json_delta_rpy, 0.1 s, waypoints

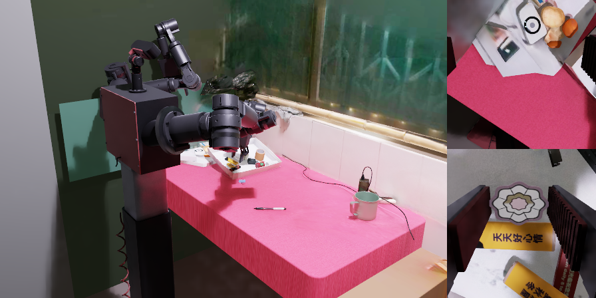R 553 186 58, 20 42 -89, 30 -89 -35, 44. L 377 467 358, 30 3 -95, 62 -76 17, 86. Camera -724 -1443 861, 55 76 -34, 81 -59 0

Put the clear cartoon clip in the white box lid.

{"right": {"position": {"x": 3.1, "y": -1.2, "z": -4.0}, "rotation": {"roll": -0.4, "pitch": -0.4, "yaw": 0.1}, "grip": 0.47}, "left": {"position": {"x": -0.2, "y": 2.4, "z": 0.0}, "rotation": {"roll": 0.0, "pitch": 0.0, "yaw": -0.1}}}
